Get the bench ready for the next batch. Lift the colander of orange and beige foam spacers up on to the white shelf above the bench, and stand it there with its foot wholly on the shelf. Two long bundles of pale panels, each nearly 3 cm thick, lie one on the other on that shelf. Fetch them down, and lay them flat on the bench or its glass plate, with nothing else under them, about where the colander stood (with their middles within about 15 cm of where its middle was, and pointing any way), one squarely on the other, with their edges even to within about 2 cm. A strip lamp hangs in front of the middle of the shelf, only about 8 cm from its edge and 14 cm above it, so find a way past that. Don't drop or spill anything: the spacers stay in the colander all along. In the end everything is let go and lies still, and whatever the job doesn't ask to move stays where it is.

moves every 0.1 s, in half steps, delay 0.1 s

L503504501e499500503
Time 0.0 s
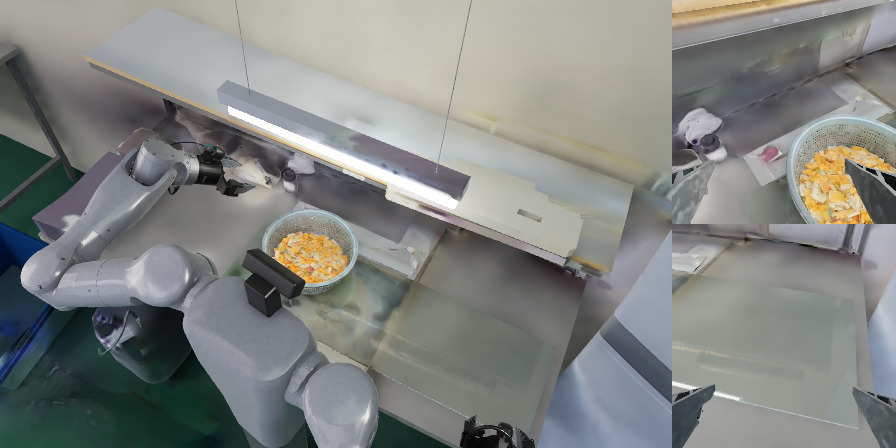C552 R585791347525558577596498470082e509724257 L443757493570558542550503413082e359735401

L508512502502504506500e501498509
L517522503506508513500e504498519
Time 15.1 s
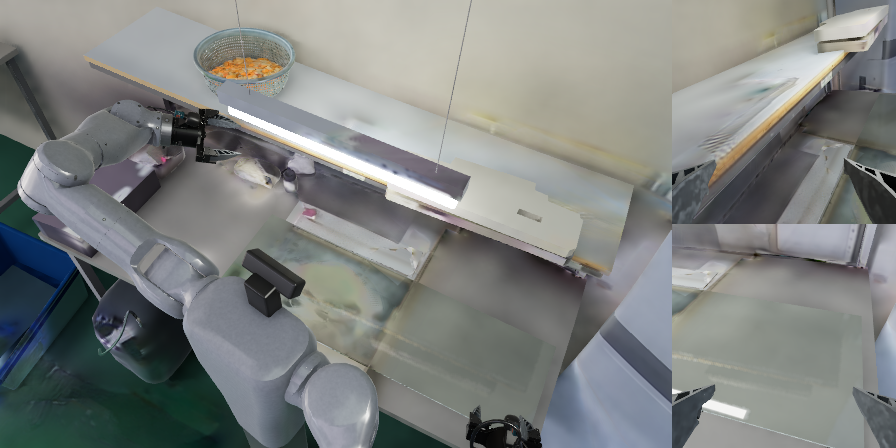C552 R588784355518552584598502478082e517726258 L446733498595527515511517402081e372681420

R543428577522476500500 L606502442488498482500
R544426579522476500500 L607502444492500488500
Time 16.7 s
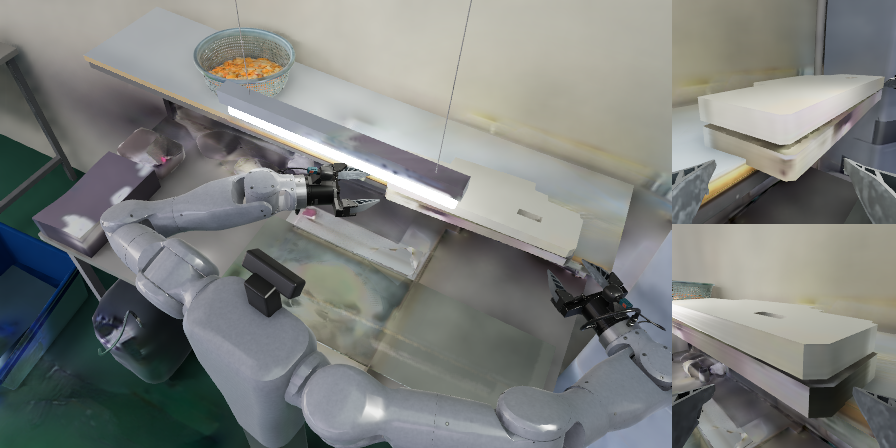C552 R620735411468505595595504532082e574712318 L525734461598509517517501401081e385745439

R501502509 L508498494
hold
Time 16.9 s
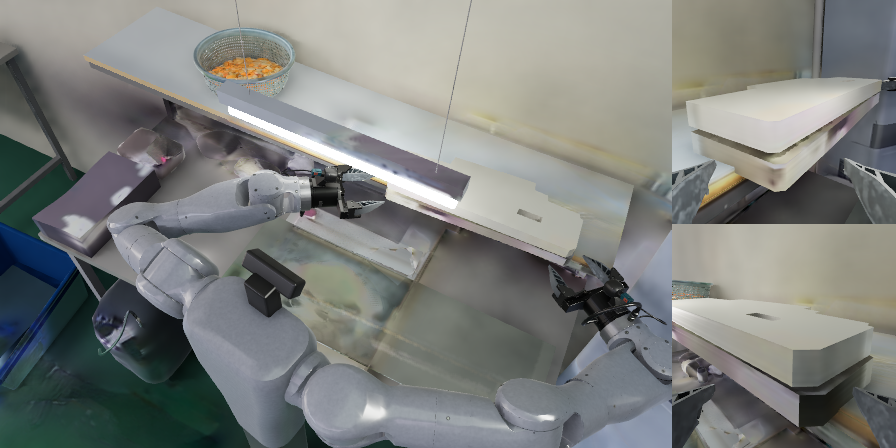C552 R621735412468506595595504532082e574712320 L526734460598509517517500401081e387746440

hold
hold
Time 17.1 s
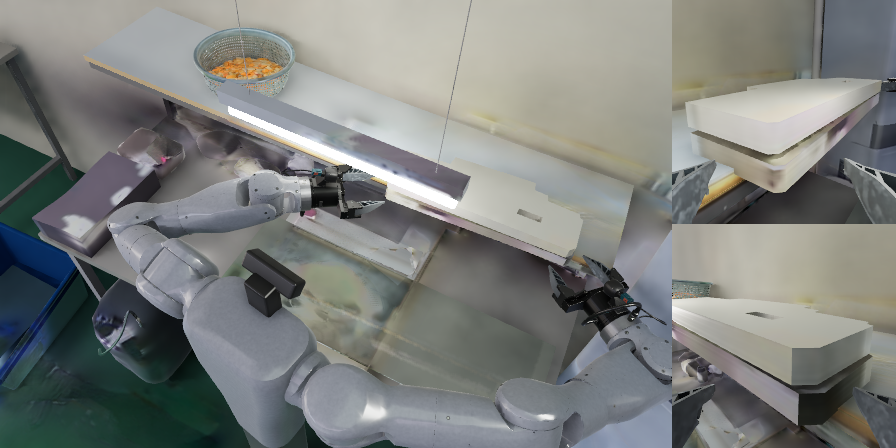C552 R621735412468506595595504532082e574712320 L526734460598509517517501401081e387746440

hold
R503506512496500498500 L510506508498500504500
R510512525491500497500 L523512516498500508500
R509518538488500496500 L535514520497502509500
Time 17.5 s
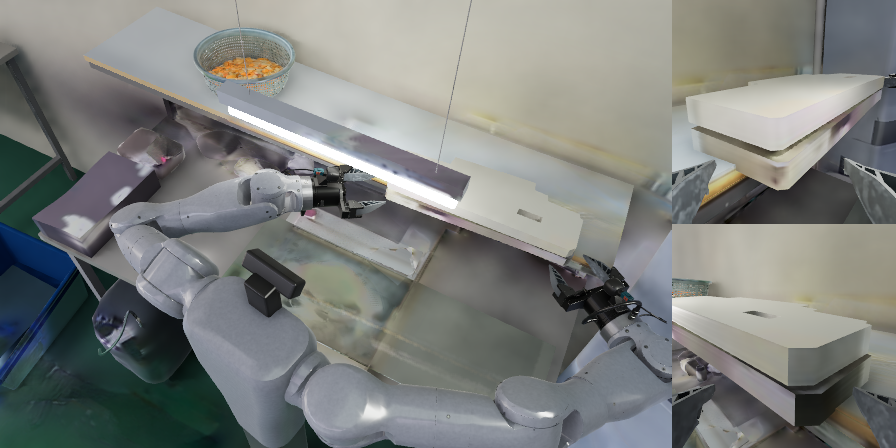C552 R622736414468508594595504532082e574712323 L528736462598512517517500401081e390748441

R507522546485498496500 L542514520498502511500
R497516538488498496500 L540506512500500507500
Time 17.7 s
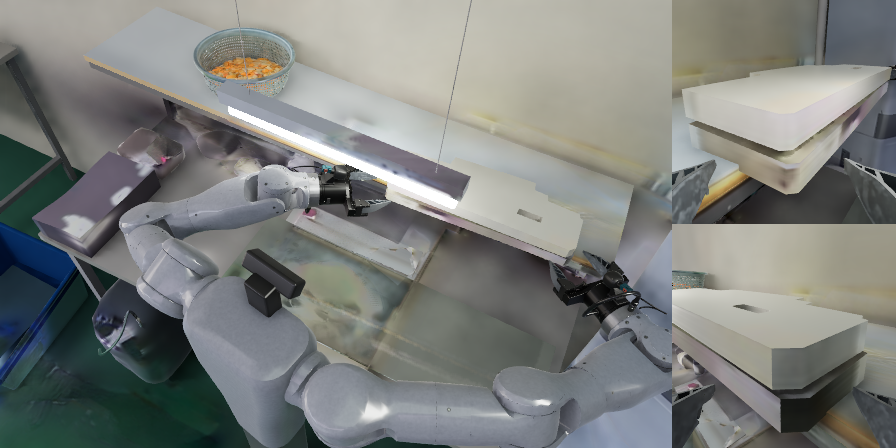C552 R623738418468513594595504532082e574713327 L532738464597517516517500401081e395749443

R487510531493500497500 L534498504
R484502516 L524500496
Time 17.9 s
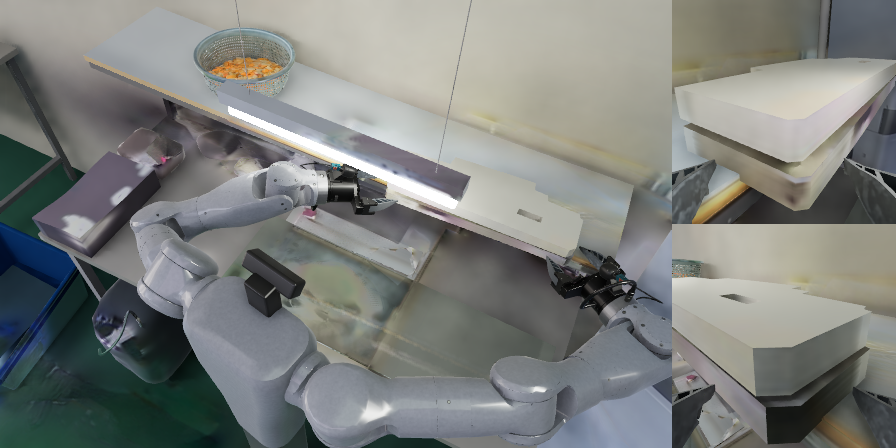C552 R621739422468517593595504532082e574712329 L535738465597518516517501401081e399751444

R486496505 L517500493
R487496499502500499494 L513500491498502501494
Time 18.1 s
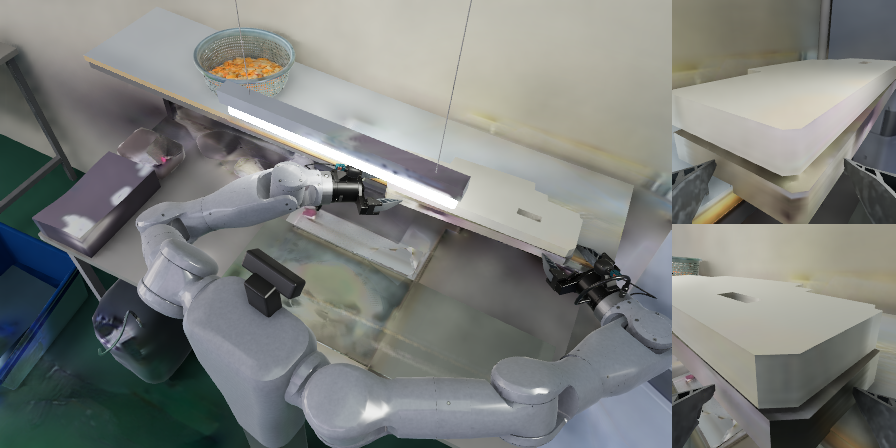C552 R621739422469517594595504531083e574711327 L537738465597518518518501402082e401752445

R484496501502498499494 L511500485498502501494
R482494502503496501493 L511498480499504498492
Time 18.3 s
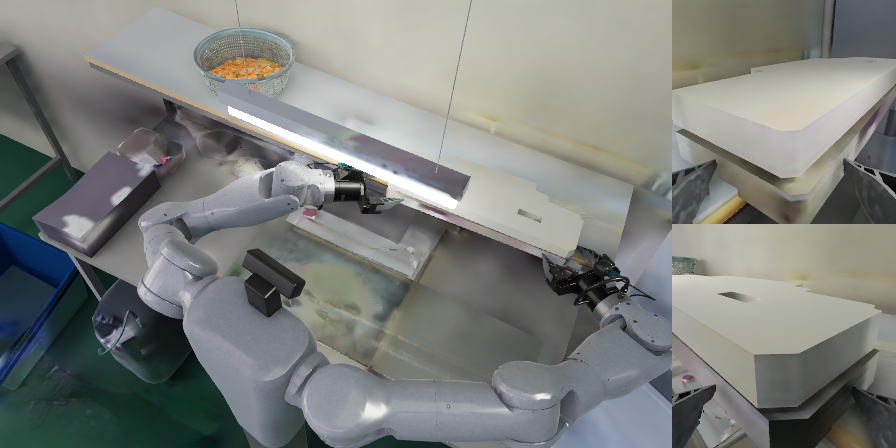C552 R621739422471517594596504529080e574710326 L538738466596519519519501402079e402752445

R481492504503496501494 L509496477498506497494
R479486505508494502494 L507488476499506491494
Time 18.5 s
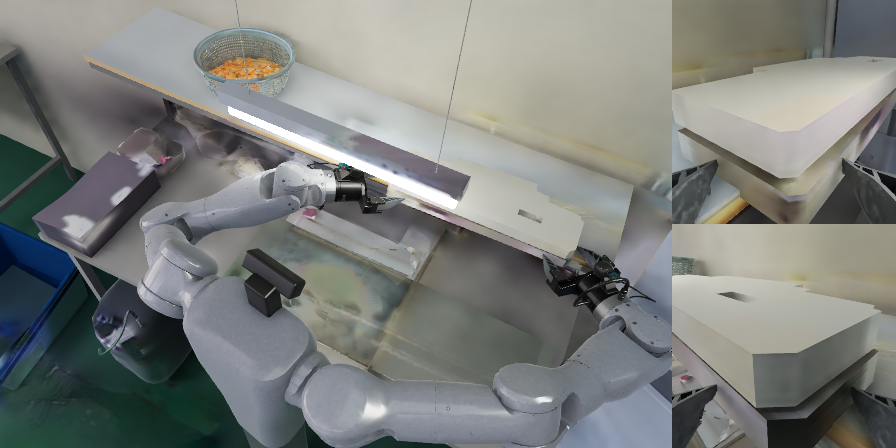C552 R621739421471516594596504529080e574710324 L538738466596519519519501402079e402752445

R480476506513494505494 L506480474500506486495
R480476506516494506505 L505474475500506483505
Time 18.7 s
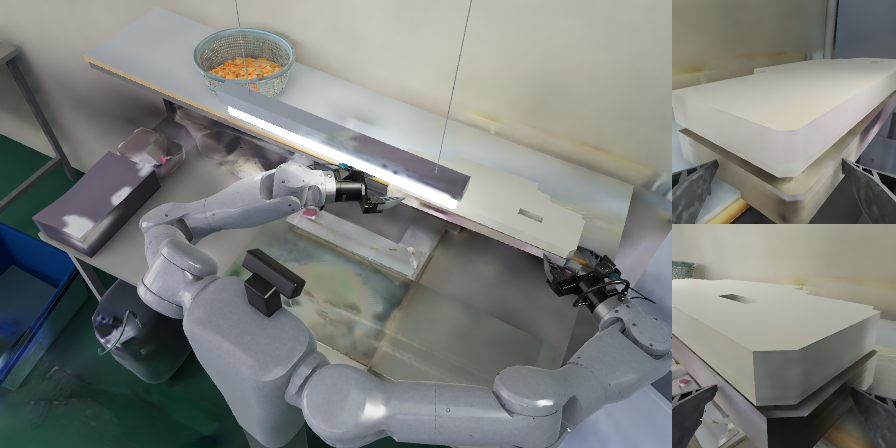C552 R621737421471512595596504529079e574711324 L538737466597514520520501402078e402753444

R483478507516494506500 L506474474502506482500
R481488508509494503500 L506482474499508488500
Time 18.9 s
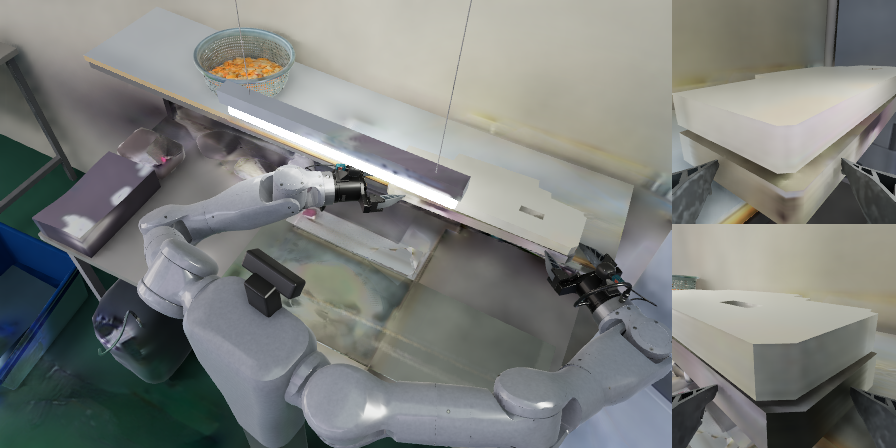C552 R621735421471506596596504529078e574711324 L538735466598508520520501402077e401753444

R481496508503494501500 L505492475498508497500
R481496508500494500500 L505492475498508497500
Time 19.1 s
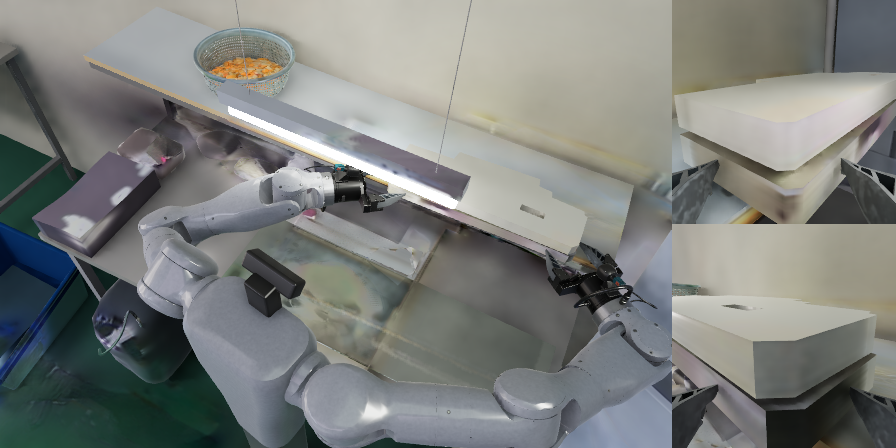C552 R621735421471505596596504529078e574712324 L538735466598508520520501402077e401754443

R481496508500494500500 L505492475498508497500
R481496508502494499500 L505492475498506497500
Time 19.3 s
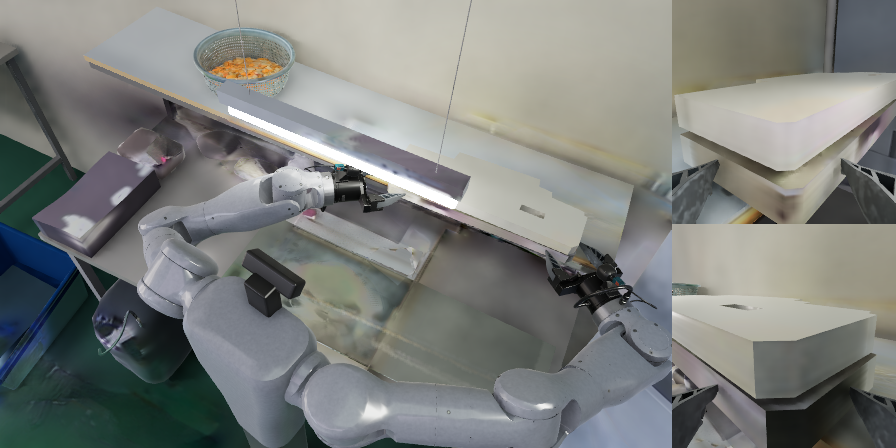C552 R621735421471505596596504529078e574712323 L538734466598508520520501402077e401754443

R481496508502494499500 L505494475499506498500
R481496508500494500500 L506492474501508497500
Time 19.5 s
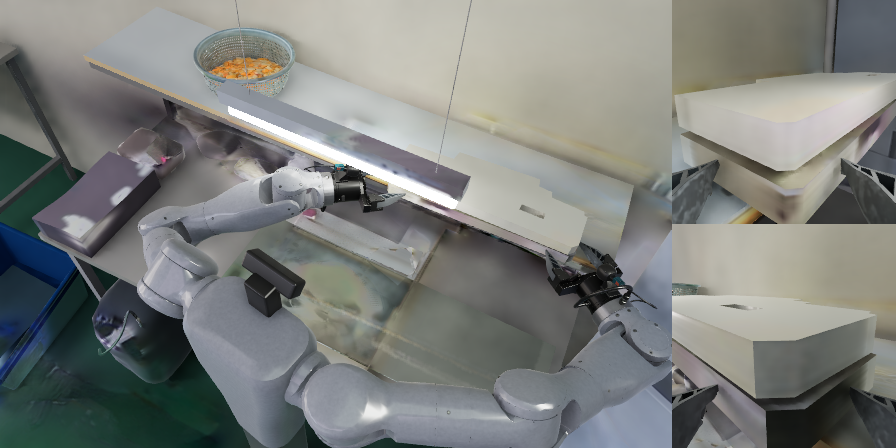C552 R621735421471505596596504529078e574712323 L538735466598508520520501402077e401754443

R482496510500494500500 L506492474499508496500
R482496510501494502500 L505492475498508497500
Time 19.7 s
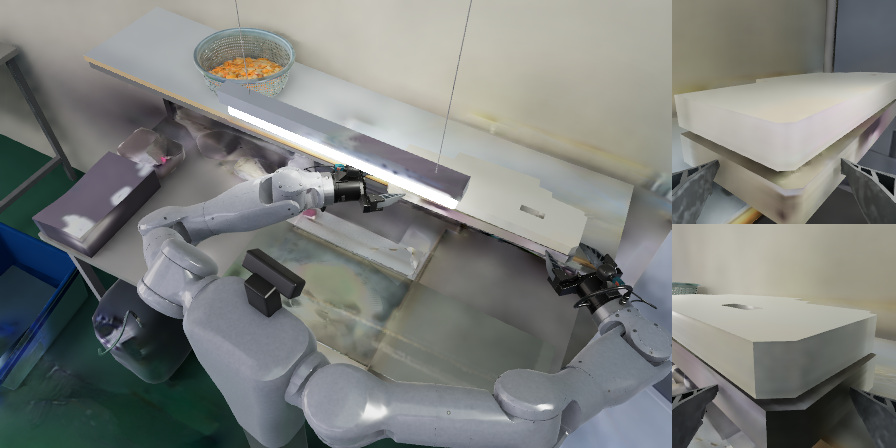C552 R621735421471505596596504529078e574712323 L538734466598507520520501402077e401754443

R482496510503494501500 L505494475499506498500
R482496510502494499500 L506494477499506498500
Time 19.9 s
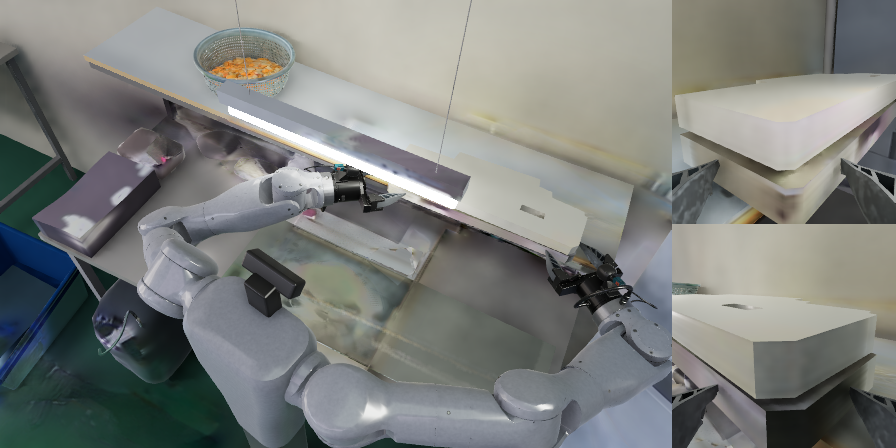C552 R621735421471505596596504529078e574712323 L538734466598507520520501402077e401754443

R481496511502494499500 L506494477499508498500
R481496511500494500500 L506494477498508497500
